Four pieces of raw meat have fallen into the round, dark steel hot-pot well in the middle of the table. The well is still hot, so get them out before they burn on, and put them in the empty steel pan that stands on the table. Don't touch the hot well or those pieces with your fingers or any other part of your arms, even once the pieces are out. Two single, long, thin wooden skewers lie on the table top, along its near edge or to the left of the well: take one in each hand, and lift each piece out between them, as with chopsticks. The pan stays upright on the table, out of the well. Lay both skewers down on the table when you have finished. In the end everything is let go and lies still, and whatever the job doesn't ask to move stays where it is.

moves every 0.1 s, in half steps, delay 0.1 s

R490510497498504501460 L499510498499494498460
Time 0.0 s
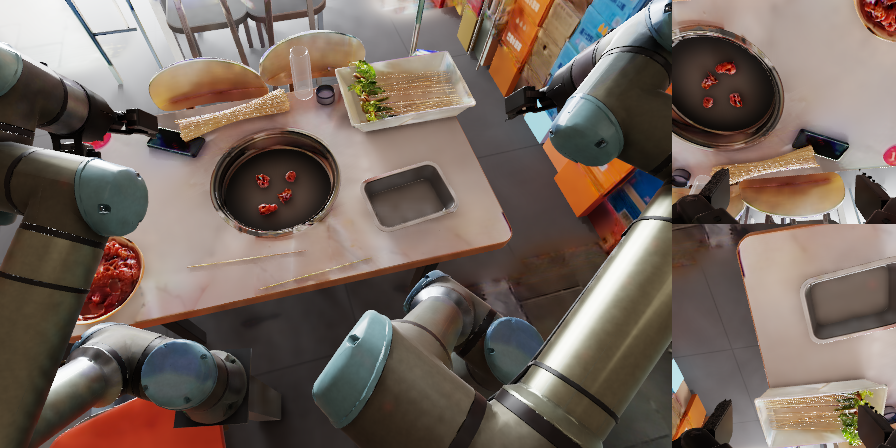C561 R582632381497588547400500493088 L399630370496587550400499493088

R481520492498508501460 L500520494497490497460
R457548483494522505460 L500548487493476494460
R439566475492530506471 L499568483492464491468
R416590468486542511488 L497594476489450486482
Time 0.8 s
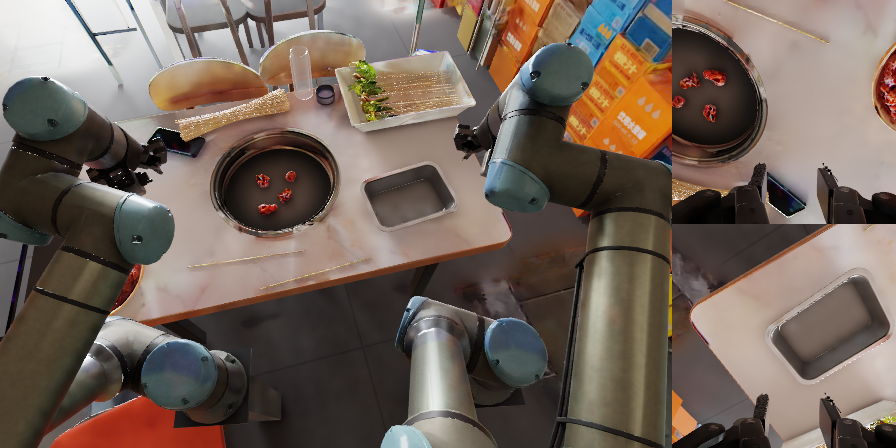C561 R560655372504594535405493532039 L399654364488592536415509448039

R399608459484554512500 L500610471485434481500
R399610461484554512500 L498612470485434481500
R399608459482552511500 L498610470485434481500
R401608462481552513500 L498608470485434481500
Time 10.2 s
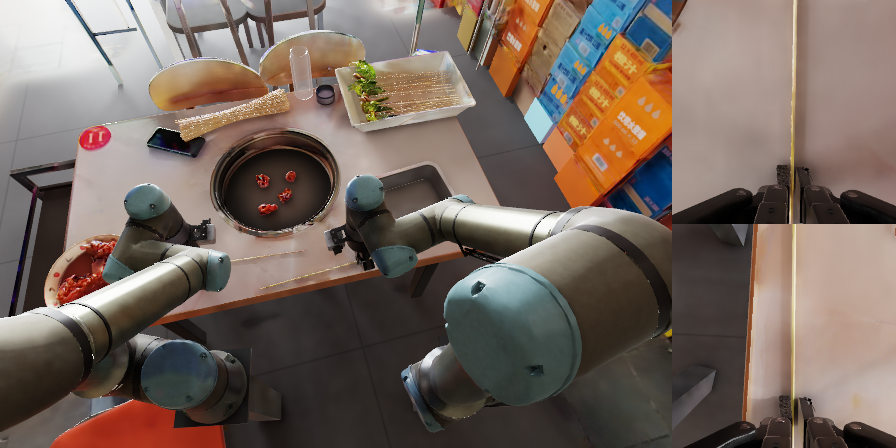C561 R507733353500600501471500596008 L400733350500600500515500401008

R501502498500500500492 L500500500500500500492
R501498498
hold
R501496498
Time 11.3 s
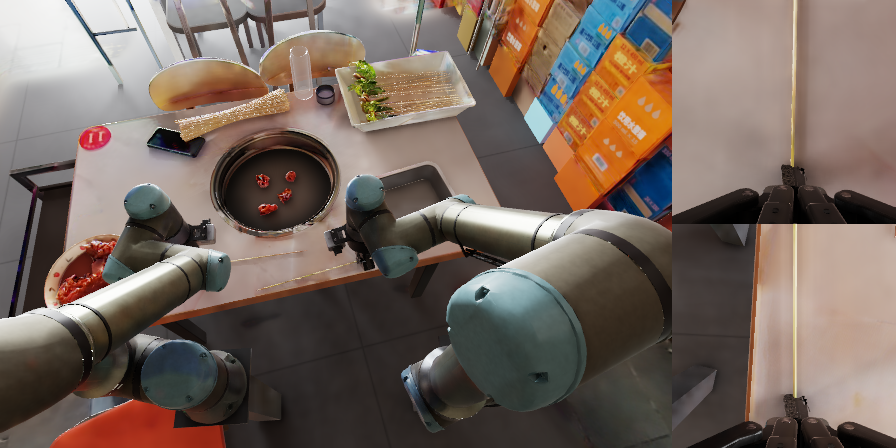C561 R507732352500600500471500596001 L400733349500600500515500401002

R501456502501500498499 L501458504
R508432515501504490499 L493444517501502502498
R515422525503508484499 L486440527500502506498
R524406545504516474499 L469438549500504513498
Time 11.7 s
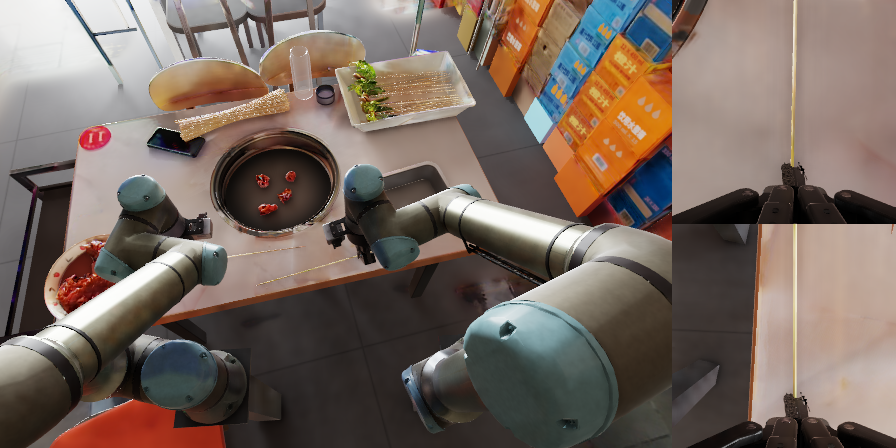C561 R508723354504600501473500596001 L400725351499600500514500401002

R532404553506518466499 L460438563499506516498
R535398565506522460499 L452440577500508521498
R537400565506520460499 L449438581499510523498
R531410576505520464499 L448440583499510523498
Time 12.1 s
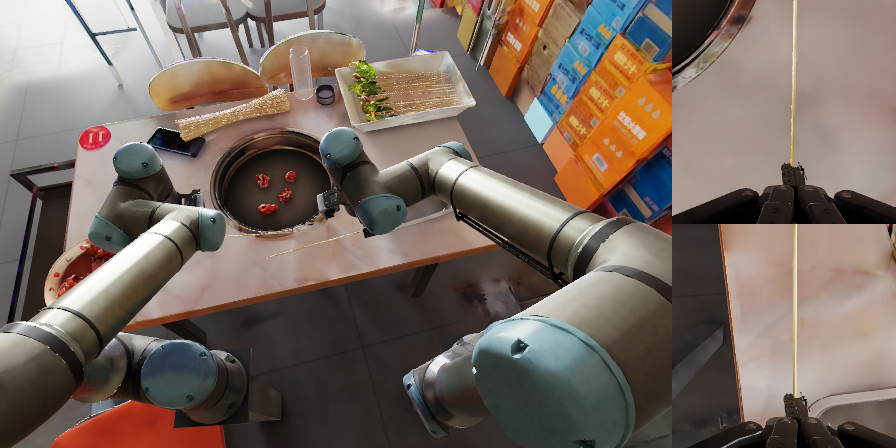C561 R513705364525597502484502599001 L392714362488599500510501401002

R528424581504518466499 L446440582498510522498
R518448599504514472499 L453446586498508520498
R513464610503512476499 L458450590498508520498
R506482621503510482499 L473464598499506518498
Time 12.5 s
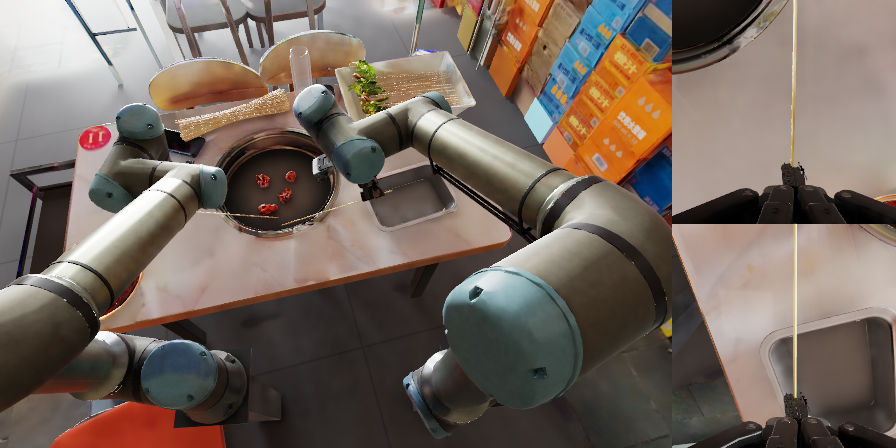C561 R518691380545589501495501600001 L383704377475597500504501400002

R503486622501510484499 L480474602499506516498
R504498620502506488499 L493486608500504515498
R505508616501506490499 L496492610500506513498
R506524606500504494499 L502506605499504510498
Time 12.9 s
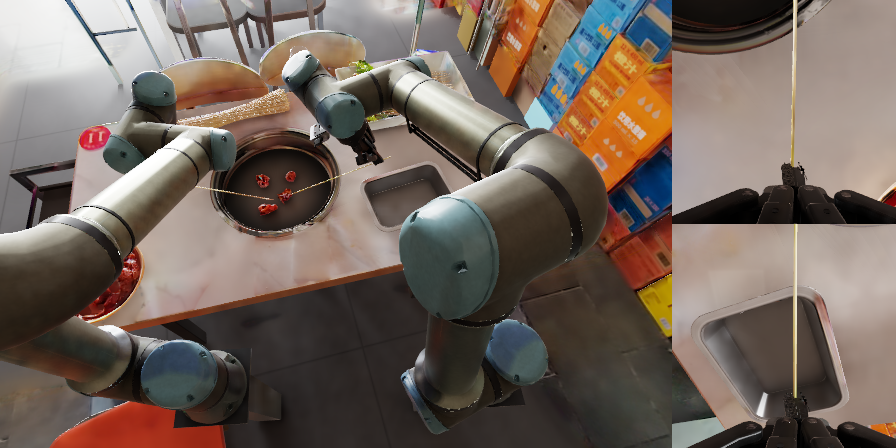C561 R518689402553585500500500600001 L380699396465594500501501400002

R506532600 L502518597500504506498
R509540595 L505534587
R509542595 L505544581
R508540586 L505546568
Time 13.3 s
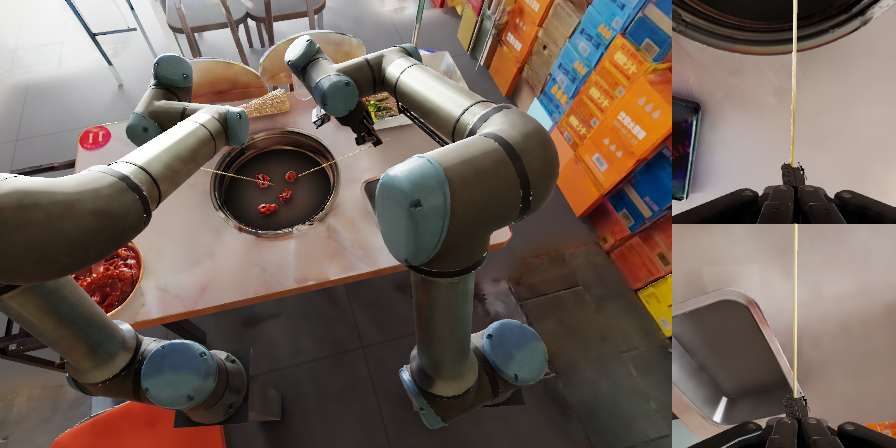C561 R519695420555584499502500600001 L380703413461592501499501400002

R507536575 L502542561
R505526554 L502530542
R506518537 L502520530
R504508516 L500508513
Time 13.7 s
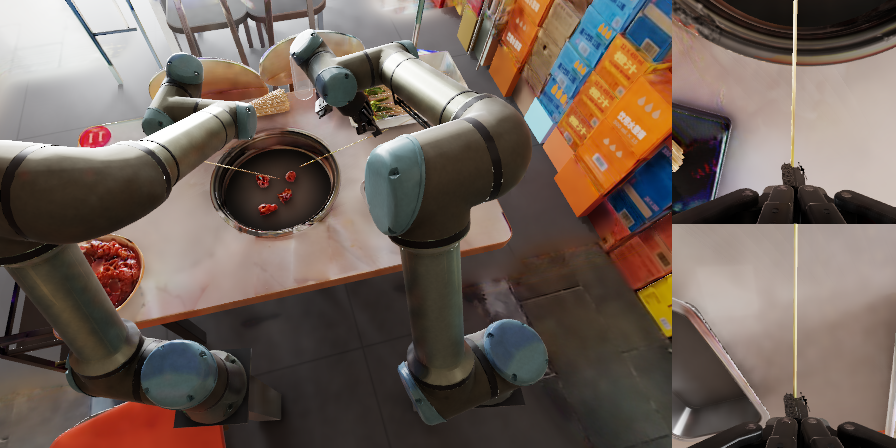C561 R520700433555584499502500600001 L381711423461592501499501400002

R502504507 L500502506
hold
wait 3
R493508502 L510506501
R482514503 L520512502
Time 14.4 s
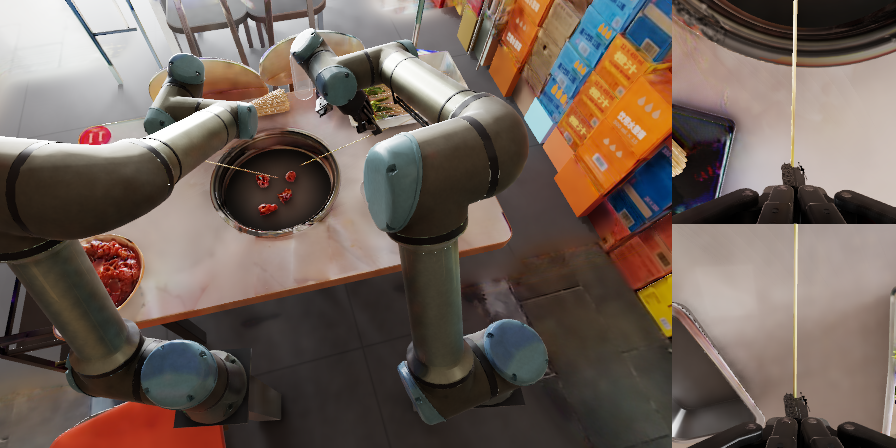C561 R520701434555584499502500600001 L381711424461592501499501400002

R467530505 L539530501
R457540504 L548542502
R464544502 L541546502
R477540501 L527540502
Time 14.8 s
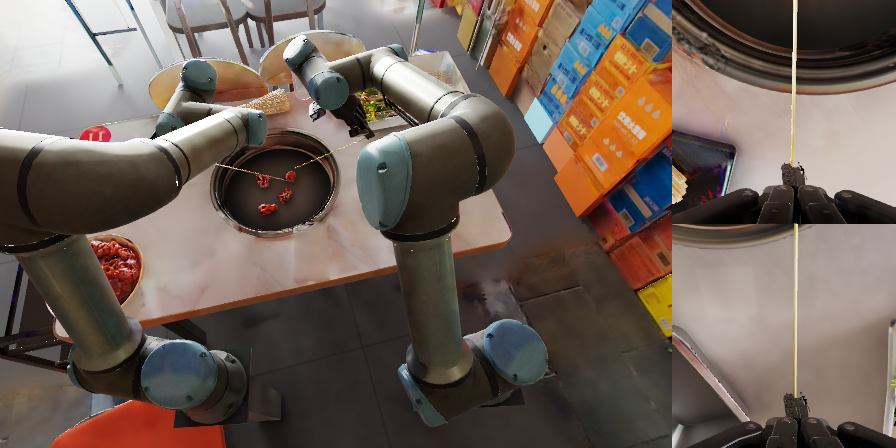C561 R515706435555583499502500600001 L387716425461592501499501400002

R490524497 L511524503
R496512493 L507512506
R498500487 L503502509
R498496487 L503498511
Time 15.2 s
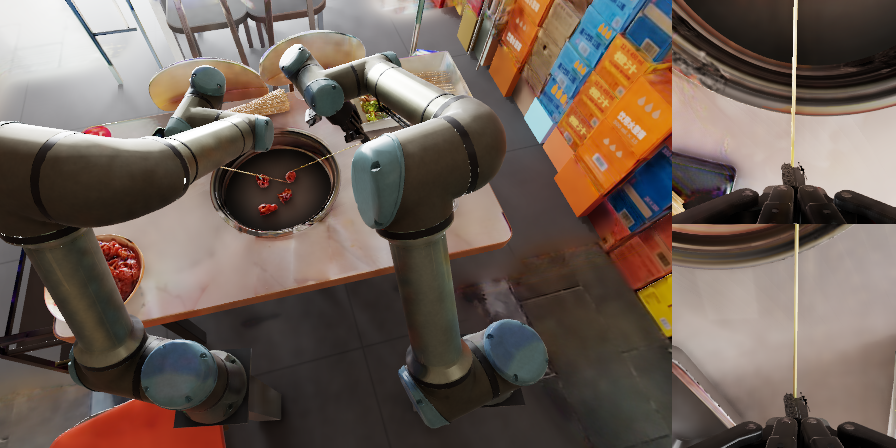C561 R513710434555583499502500600001 L389720426461592501499501400002

R499496489 L501498511
R498498491 L502500509
R500498494
R499498496
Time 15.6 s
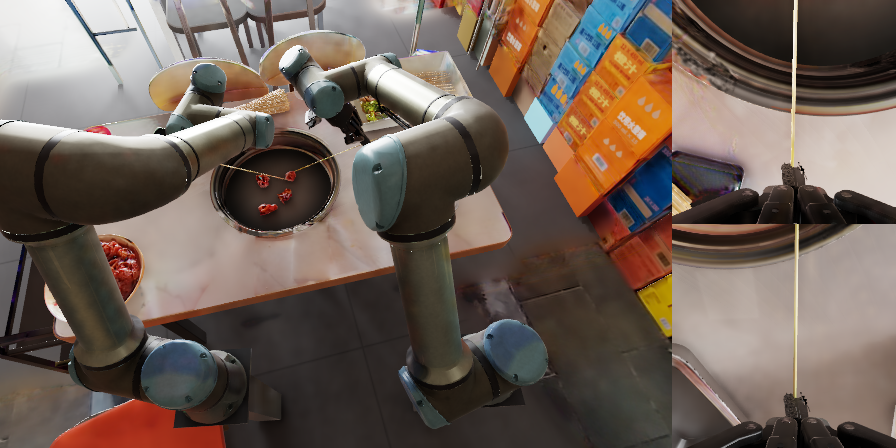C561 R513710433555583499502500600001 L390720427461592501499501400002

hold
hold
hold
R499500496 L501500502
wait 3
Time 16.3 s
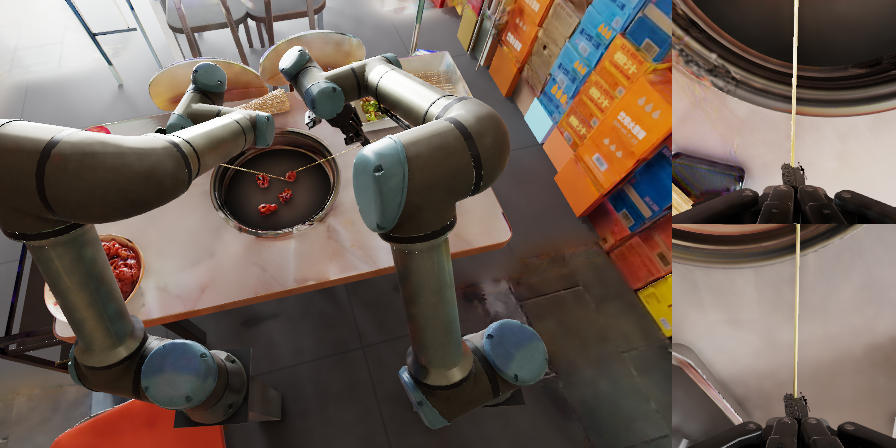C561 R513710432555584499502500600001 L390720428461592501499501400002

hold
R500496500 L499496502
R501492498 L499492502
R501480498 L499480502
R501472498 L499470502
R507458498 L506456500
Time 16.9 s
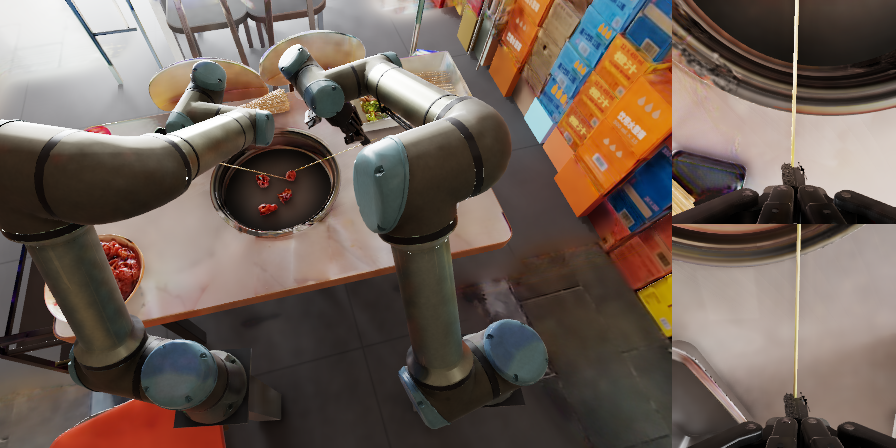C561 R513708432555584499502500600002 L390718428461592501499500400002

R516452494 L516450496
R536444490 L536444490
R552442486 L552442488
R575444479 L575442481
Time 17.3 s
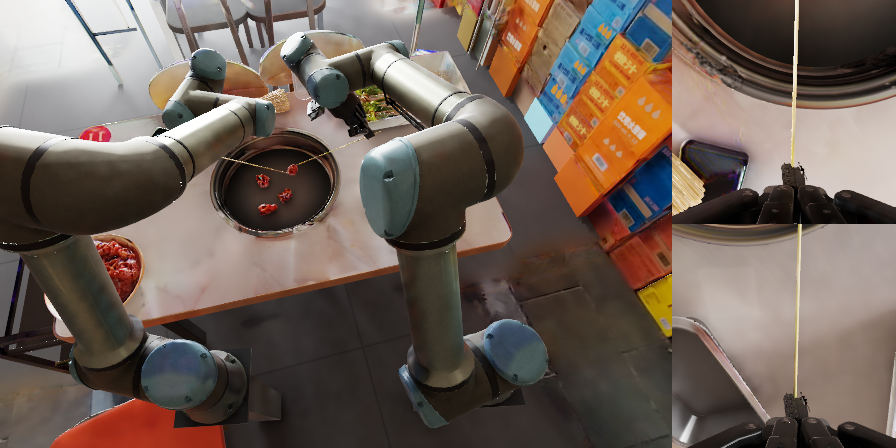C561 R516699430555584499502500600002 L394710427461592501499500400002

R589446475 L589442476
R605448471 L602444472
R609448470 L607446471
R614448469 L611446471
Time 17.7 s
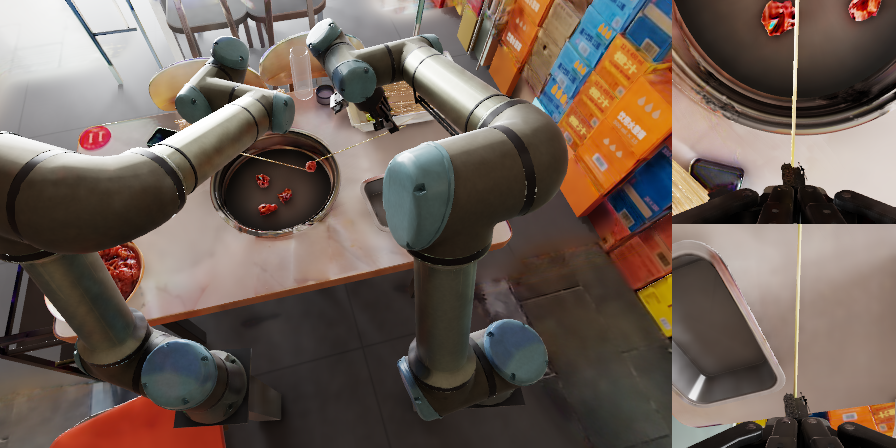C561 R532689426555584499502500600002 L410700422461592501499500400002

R614448467 L610446468
R612452467 L609450470
R612456467 L609454470
R614464469 L611462471
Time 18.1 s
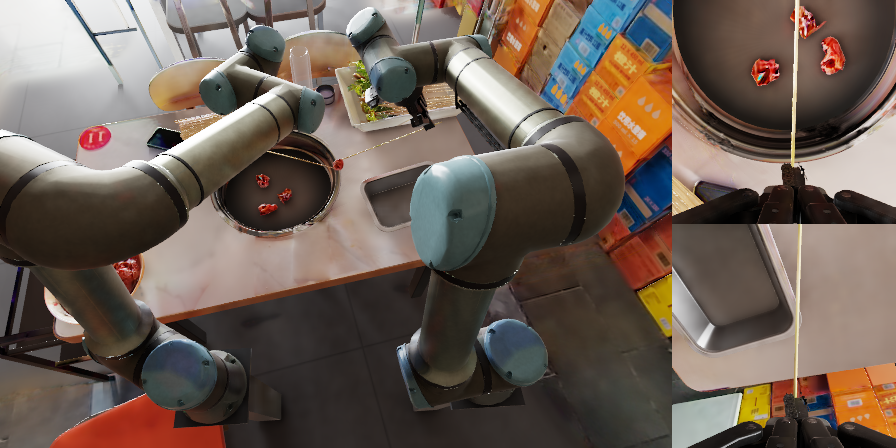C561 R553680420555584499502500600002 L430691417461592501499500400002

R614470467 L612466469
R614480467 L612478469
R614486467 L610484468
R610500468 L607498470
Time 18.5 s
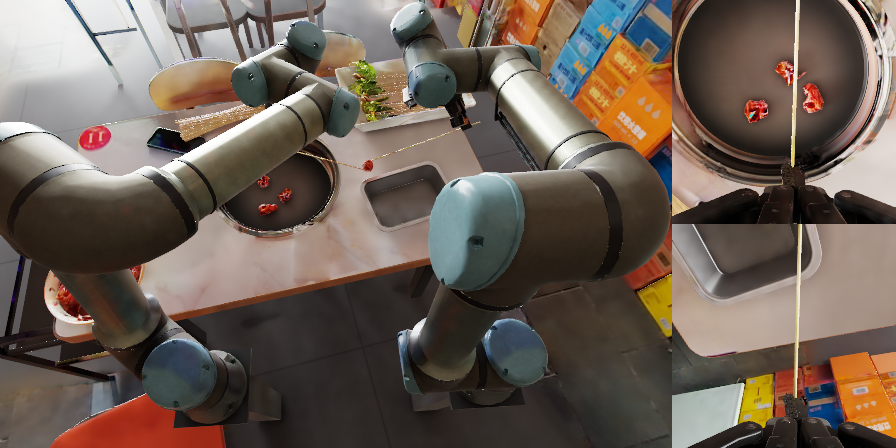C561 R573675414555584499502500600002 L451686411461592501499501400002

R605508469 L603508470
R592524473 L589524475
R582534477 L580534478
R562550481 L559548484
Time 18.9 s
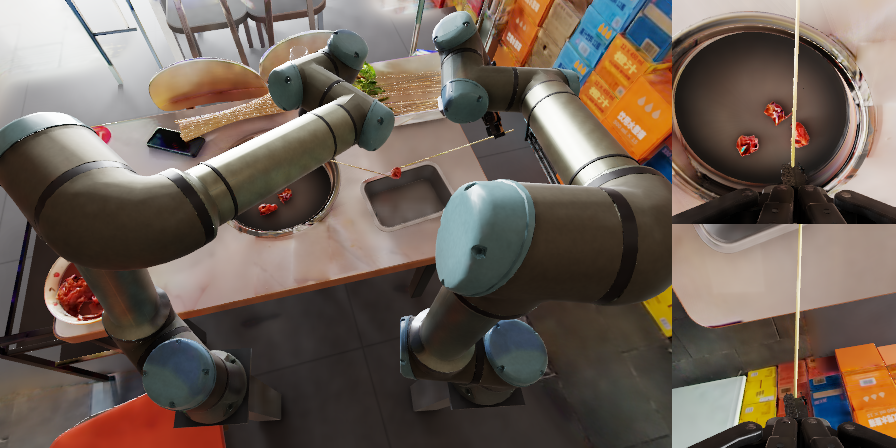C561 R591677409555584499502500600002 L469688406461592501499501400002

R551556484 L548558487
R533560489 L530562492
R523560492 L521560494
R512548495 L509548497
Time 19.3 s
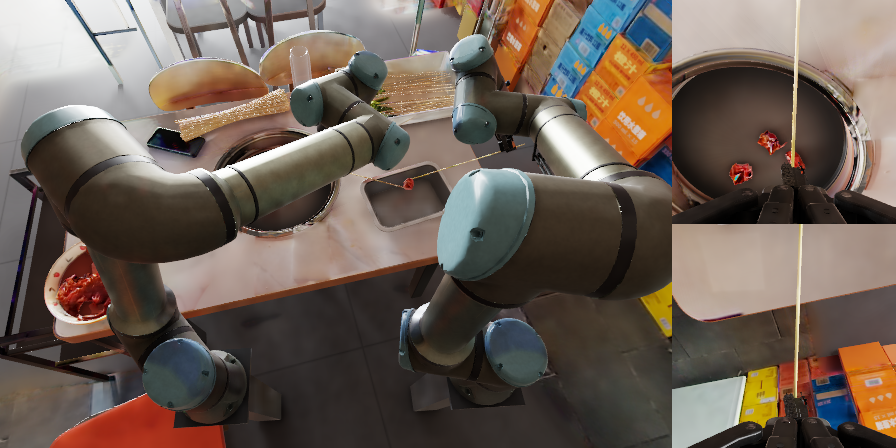C561 R599687406555584499502499600002 L477698404461592501499501400002

R507538496 L505536497
R505522497 L502522499
R503516497 L501514498
R502506499 L500506500
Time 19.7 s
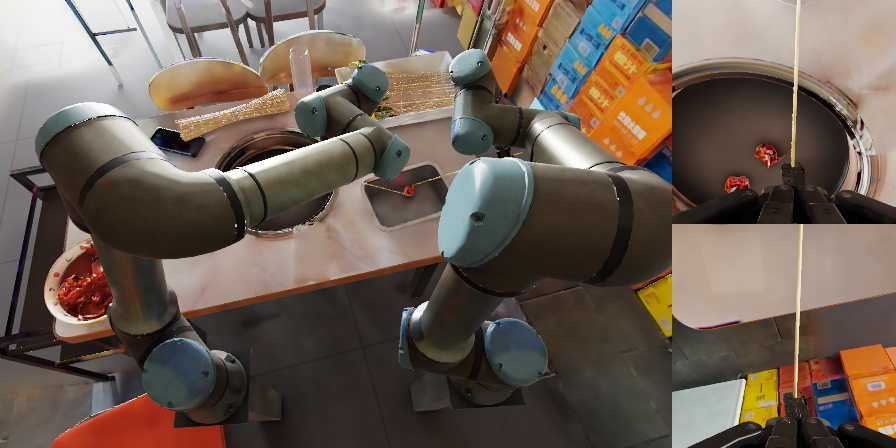C561 R601693406555584499502499600002 L478704403461592501499501400002

R502504499
hold
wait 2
R503502505 L499500496
R502500509 L499500489
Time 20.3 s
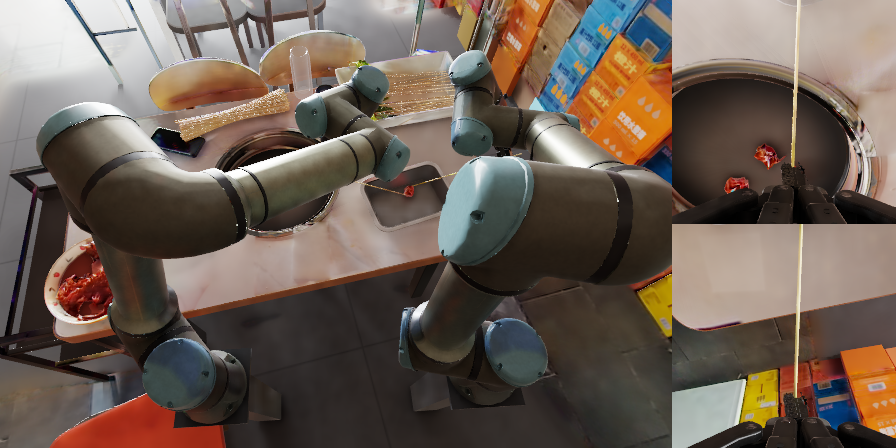C561 R601694406555584499502500600002 L478704403461592501499501400002

R502494513 L498494485
R502488515 L498488485
R502472513502498501498 L500468487499498502498
R503460511 L499452489499498504498
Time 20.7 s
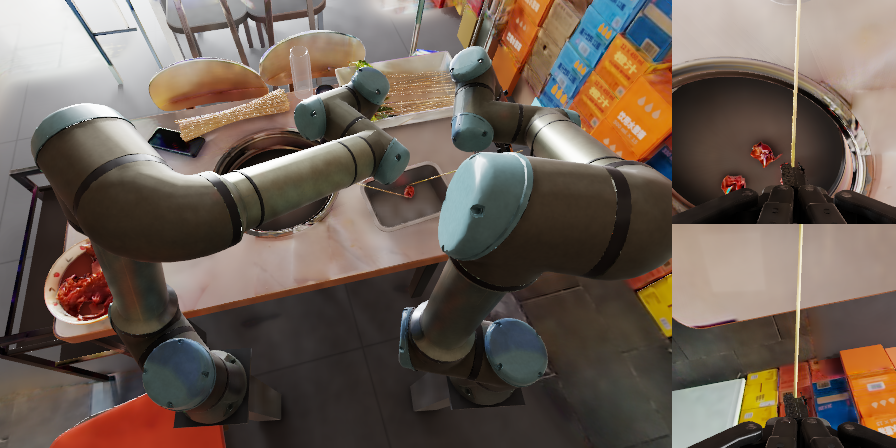C561 R601693408555584499502500600002 L478703401461592501499501400002

R493440508502496501498 L489430488499496504498
R484430512500496500498 L477420487501496504498
R453432511500494500498 L446420484501494504498
R432442511500494500498 L424428483500496506498
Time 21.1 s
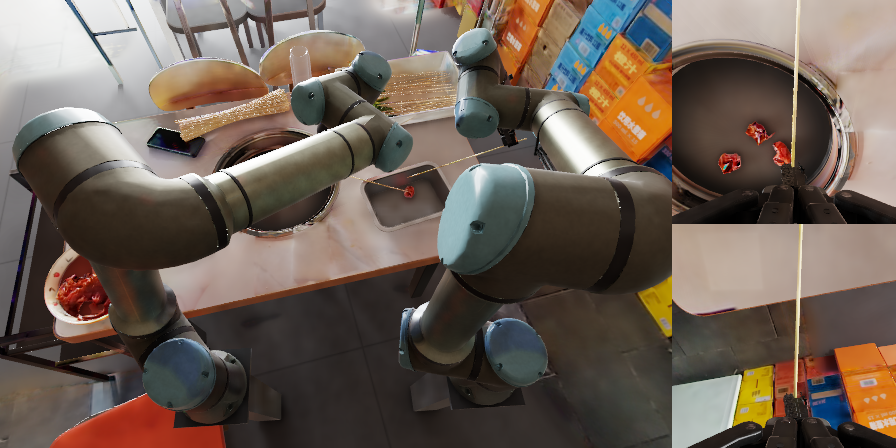C561 R599683409555584500499500600002 L475691399459591500502500400002

R397464509 L389450481500496506498
R378478509502496501498 L370468482500496506498
R362496509502494501498 L353484481501494504498
R360502508502494501498 L351488480499494504498
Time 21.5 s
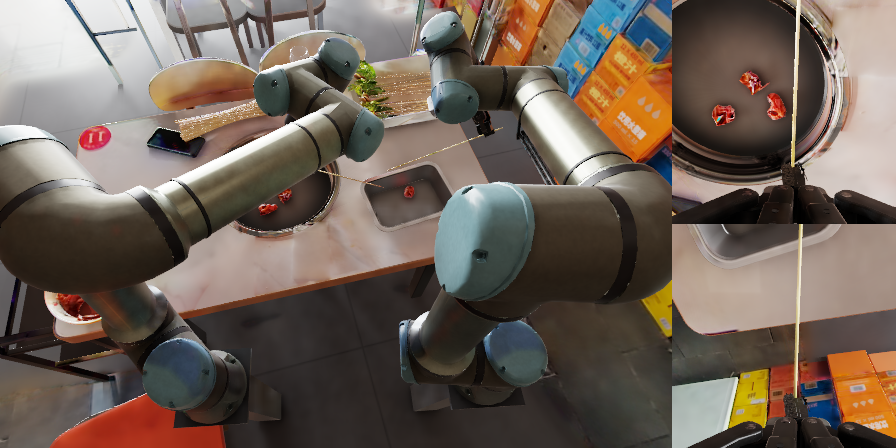C561 R581676411554584502496500600002 L455683396455589498505501400002

R362512507500494500498 L354498479498496506498
R366518508 L360504479500496506498
R372532508499496502498 L366518479500496506498
R376538511501496502498 L370526480500496506498
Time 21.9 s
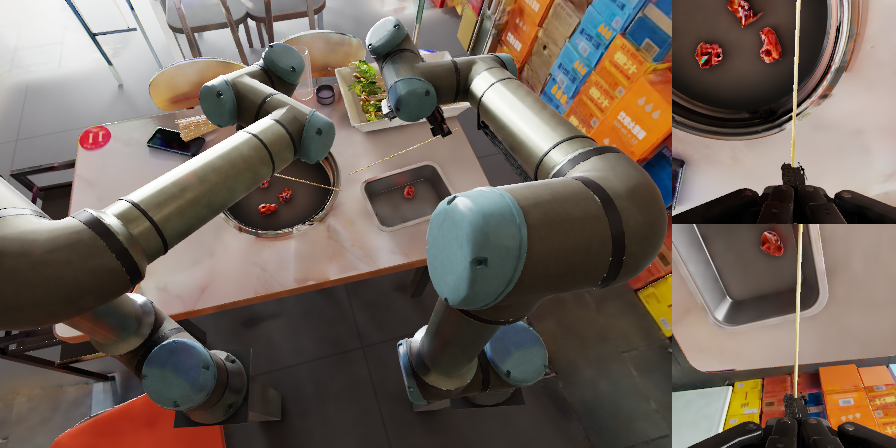C561 R556679412554584504493500600002 L429683392453588497508501400002

R380548510502494501498 L374536481498496506498
R380552510502494501498 L377540480498496506498
R381556508 L377542480499494504498
R383556509499496502498 L379542480500494506498
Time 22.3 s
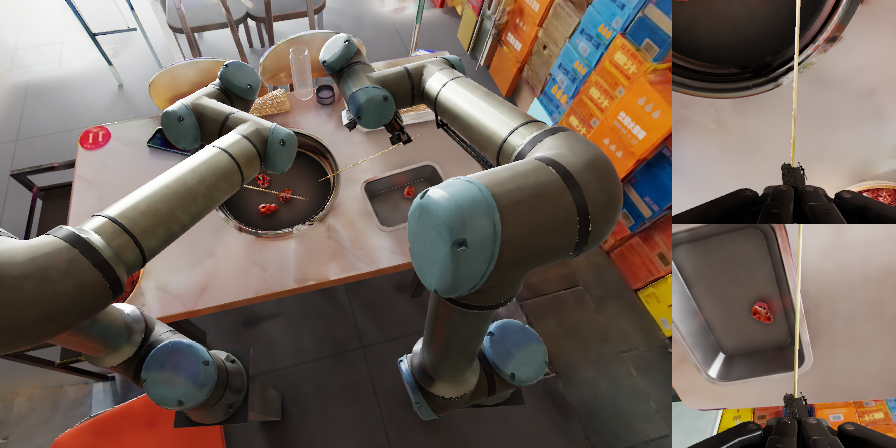C561 R534688414554584506489500599002 L406689388450586495511500401002

R384554509500496500498 L380540481500496506498
R387554508500494500498 L383540480498496506498
R402544508 L399534482
R417538506500496500498 L417530485499496504498
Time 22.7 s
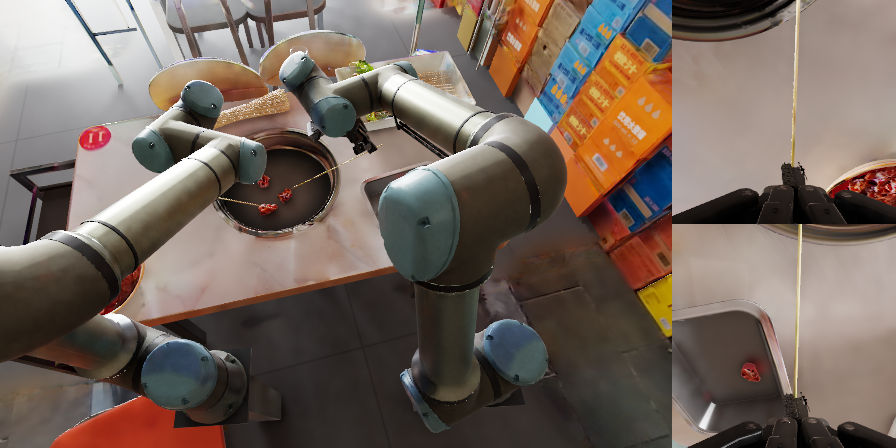C561 R513698415553584508486500599002 L385697385447585493514501401002

R446524505 L447520490
R462518501 L462514493
R485506502 L482506497
R491504502 L490502497
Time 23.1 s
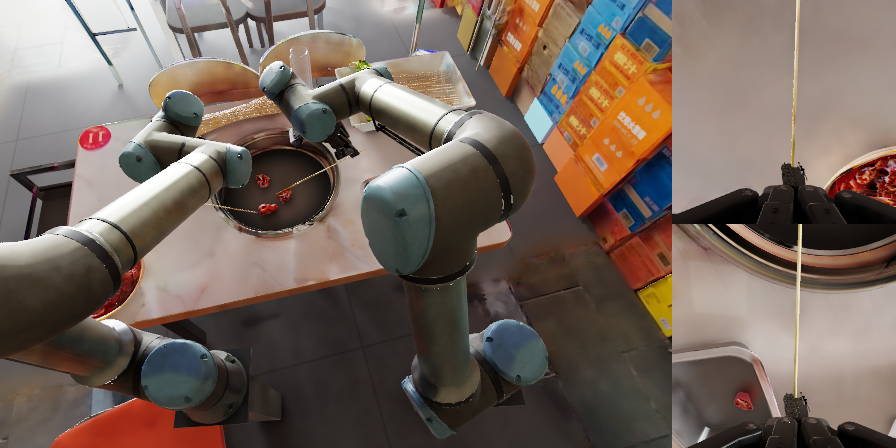C561 R504702416553584508485500599002 L375700384446584492516501401002

hold
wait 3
R490504491 L505508504
R482508482 L514514508
R470526481 L526530510
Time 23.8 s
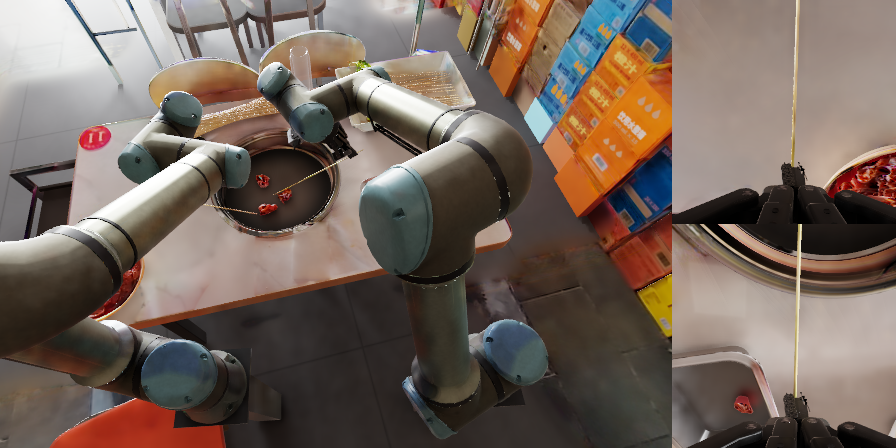C561 R502703416553584508485500599002 L375701384446584492516500401002

R466540488 L535540508
R471546493 L530546505
R480538496 L522542504
R493522494 L509526505
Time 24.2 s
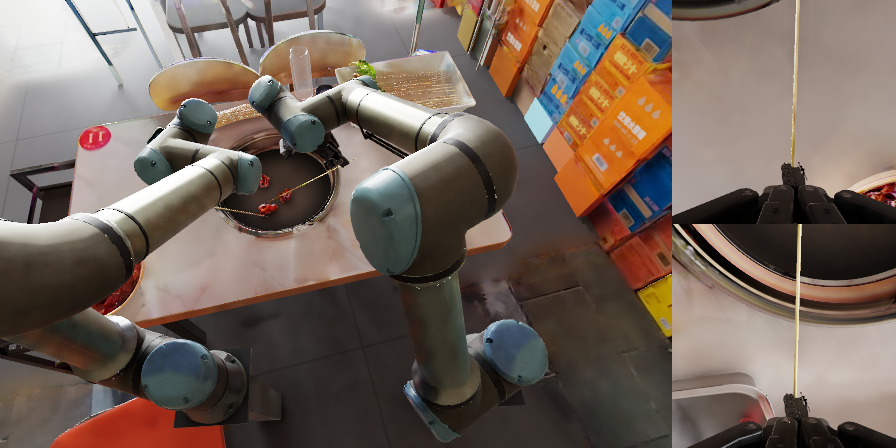C561 R497709413553584508485500599002 L380708385446584492516501401002

R498512491 L504512507
R502500488 L501500511
R500496485 L500496515
R502494488 L500496513
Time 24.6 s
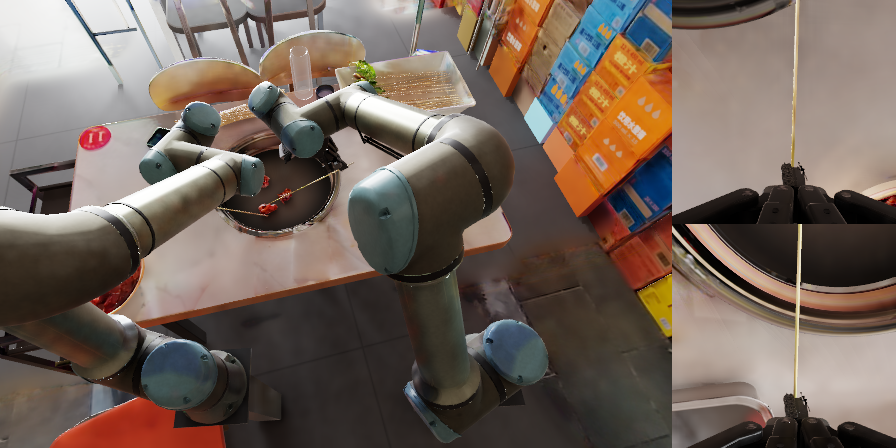C561 R497711412553584508485500599002 L381710386446584492515500401002

R501496490 L500498508
R500498494 L501500504
R499500496
hold
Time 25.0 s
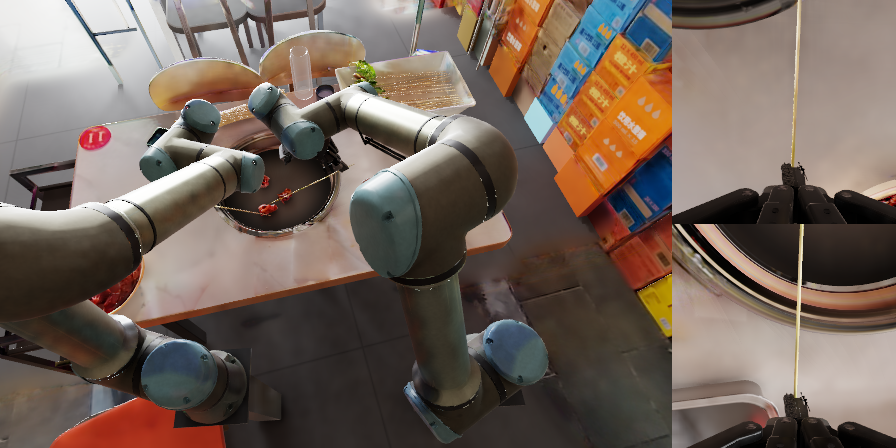C561 R497711411553584508485499599002 L380709387446584492515500401002

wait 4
R499496498 L501496502
R501492498 L499492502
R501480498 L500482500
R501472498 L500474500
R507460498 L506460500
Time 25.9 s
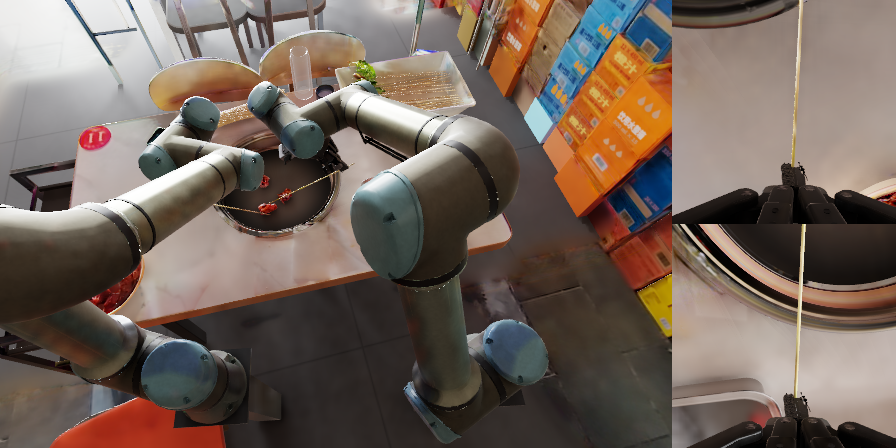C561 R497709411553584508485500599002 L380708388446584492516500401002

R513454498 L515454500
R534446500 L534446498
R549444498 L547446497
R571444494 L571446494
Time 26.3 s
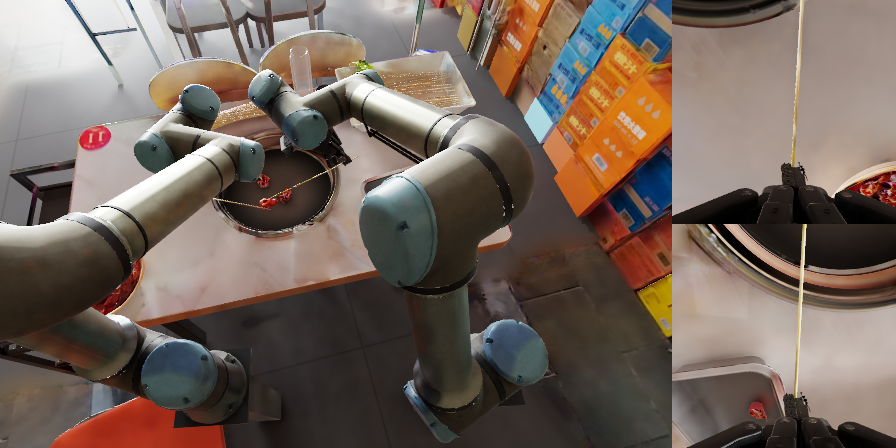C561 R500701410553584508485500599002 L384699388446584492516500401002

R583446494 L583448494
R600448493 L598450492
R607450492 L605450492
R611450492 L609450491
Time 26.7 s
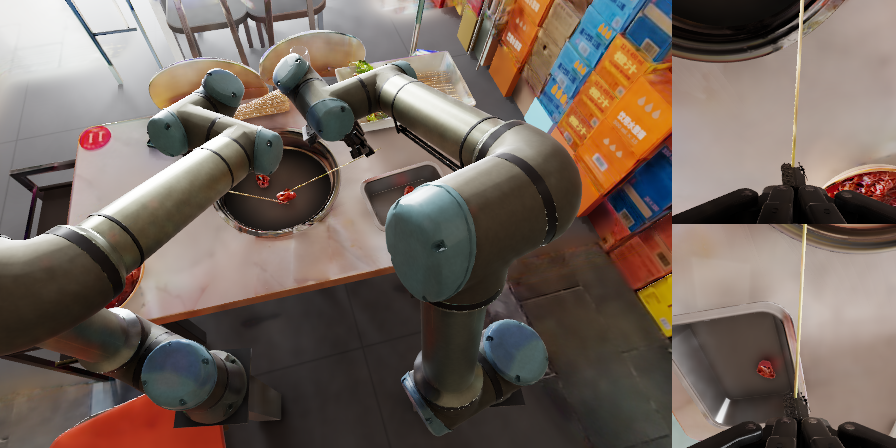C561 R516691409553584508485500599002 L400690387446584492516500401002

R611450492 L609450491
R611450492 L609450491
R611450492 L609450491
R611456492 L609456491
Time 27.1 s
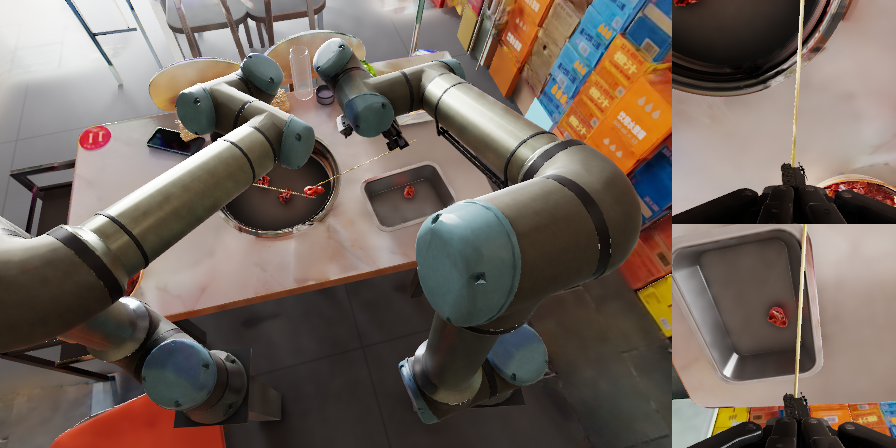C561 R536682407553584508485500599002 L420681385446584492516501401002

R611460492 L609460491
R612468490 L610470489
R612472490 L610474489
R612484490 L607486490
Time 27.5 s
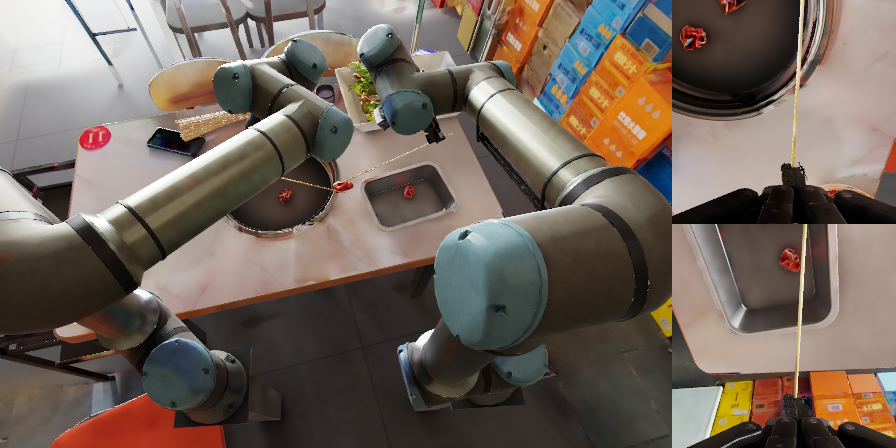C561 R556675405553584508485500599002 L440674384446584492516501401002

R609492491 L607494490
R605504492 L603506491
R601512491 L599512490
R595522491 L592524492
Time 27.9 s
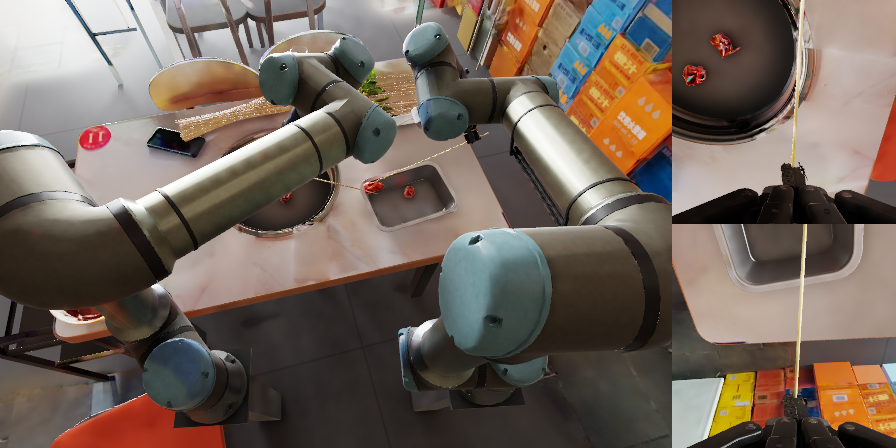C561 R576674404553584508485500599002 L459673382446584492516501401002

R590530492 L588530493
R583538494 L579540493
R579542493 L575544493
R569546493 L567548493
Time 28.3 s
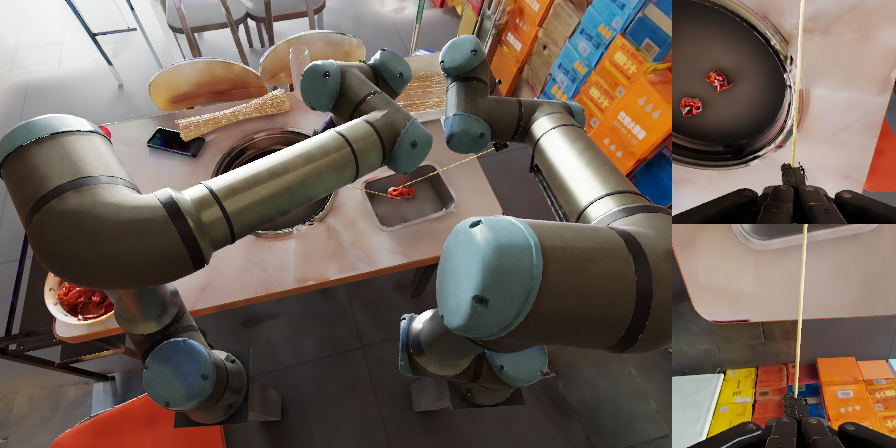C561 R592680402553584509485499599002 L475679381446584492516501401002

R562548494 L560548495
R549546496 L547546495
R541542496 L539542497
R524534497 L522532496
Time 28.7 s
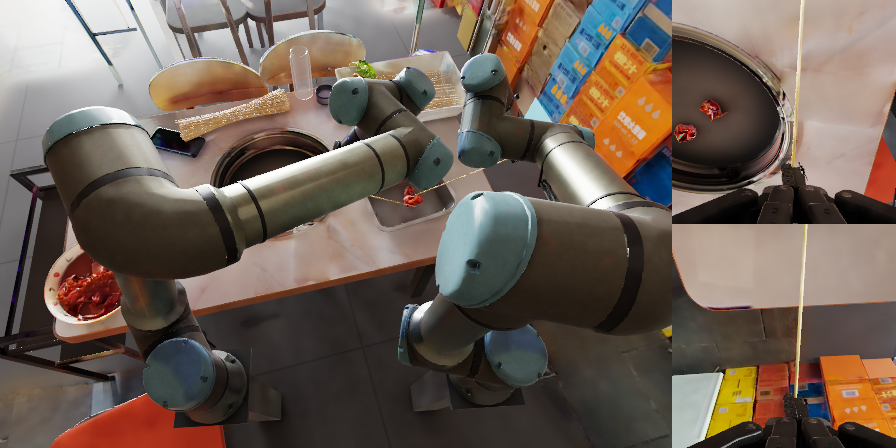C561 R602688401553584509485499599002 L486687380446584492516501401002

R516528496 L513528498
R507518498 L502518499
R505512497 L500514500
R501506498 L499506498
